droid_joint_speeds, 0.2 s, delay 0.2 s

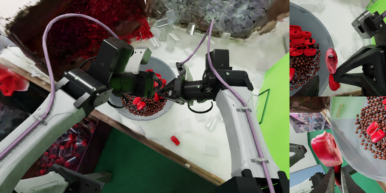R joints 16 118 102 -64 -57 7, 372 24 197, -14 83 -54, 17 -51 -84, 7. L joints -16 86 75 -38 22 -28, 374 59 243, 49 -52 -70, -9 -82 56, 50. Camera 153 1 752, 32 12 -94, 33 -94 -1

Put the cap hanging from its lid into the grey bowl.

[0.00, 0.03, 0.03, -0.02, 0.03, 0.00, 1.00, -0.03, 0.09, -0.06, 0.19, -0.02, -0.02, 0.58]
